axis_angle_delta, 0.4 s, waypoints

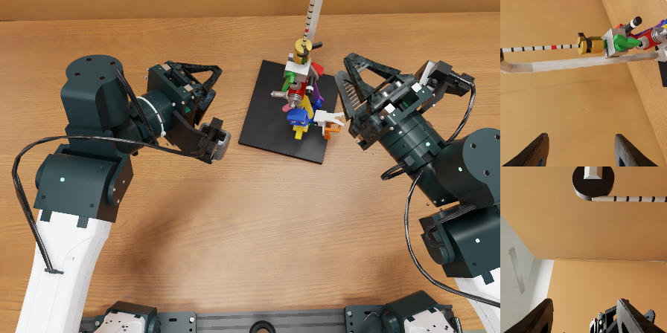R 309 -89 470, 80 60 10, 8 5 -100, 44. L 342 88 395, 64 -68 -35, -24 26 -94, 44. Camera 34 43 928, 32 -1 -95, -3 -100 0

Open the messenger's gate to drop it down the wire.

right position: 1.9 -2.0 -2.7; rotation: -0.13 0.50 -0.86 7.2; gripper: 4.3
left position: -0.6 -0.3 0.5; rotation: -0.53 -0.31 -0.79 1.9; gripper: 4.5
